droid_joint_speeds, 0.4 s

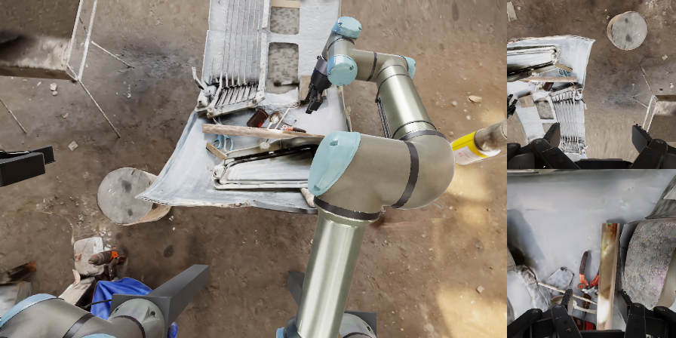R joints 84 -24 54 -100 -83 -94, 742 -192 775, -33 16 -93, -94 2 34, 58. L joints 71 -126 111 -102 -83 -15, 373 333 1332, 47 -2 -88, 2 100 -1, 88. Camera 286 -15 1715, 21 1 -98, 7 -100 0

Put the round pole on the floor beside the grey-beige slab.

[0.41, 0.31, -0.34, 0.28, -0.12, 0.41, 0.33, 0.00, 0.00, 0.00, 0.00, 0.00, 0.00, 0.00]
